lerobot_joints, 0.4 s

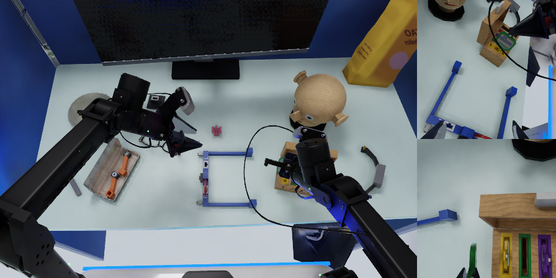R joints 19 67 45 -31 4 33, 304 -216 139, 60 11 -79, -19 -94 -28, 7. L joints -21 101 87 -44 49 27, 341 21 216, 2 -83 -56, -90 -25 35, 55. Camera -4 -5 864, 46 -1 -89, -2 -100 0
{"right_j1.pos": 19.3, "right_j2.pos": 66.5, "right_j3.pos": 45.4, "right_j4.pos": -31.0, "right_j5.pos": 4.4, "right_j6.pos": 33.1, "right_grip.pos": 8, "left_j1.pos": -21.2, "left_j2.pos": 101.1, "left_j3.pos": 86.9, "left_j4.pos": -44.1, "left_j5.pos": 49.1, "left_j6.pos": 26.6, "left_grip.pos": 62}

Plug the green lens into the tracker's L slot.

{"right_j1.pos": 18.6, "right_j2.pos": 70.0, "right_j3.pos": 42.2, "right_j4.pos": -7.0, "right_j5.pos": -16.6, "right_j6.pos": 61.5, "right_grip.pos": 0, "left_j1.pos": -17.5, "left_j2.pos": 97.5, "left_j3.pos": 80.9, "left_j4.pos": -17.5, "left_j5.pos": 60.6, "left_j6.pos": -3.6, "left_grip.pos": 61}
